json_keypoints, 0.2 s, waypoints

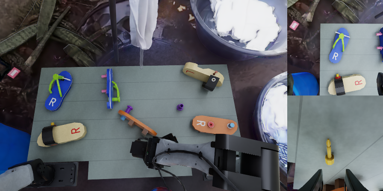R 85 -142 122, 16 -41 -90, 93 38 -1, 26. L 277 381 460, 47 0 -88, 2 -100 1, 98. Camera 55 3 883, 31 -3 -95, -3 -100 2
{"right": {"points": [66.3, -93.0, 229.7, 63.5, -151.3, 122.2, 106.5, -133.7, 121.6]}, "left": {"points": [220.6, 381.2, 566.0, 278.4, 322.3, 460.7, 276.2, 440.5, 459.8]}}

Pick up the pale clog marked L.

{"right": {"points": [94.2, -86.6, 270.8, 86.3, -136.0, 158.2, 138.8, -116.5, 160.0]}, "left": {"points": [220.6, 381.2, 566.1, 278.4, 322.3, 460.8, 276.3, 440.4, 459.9]}}
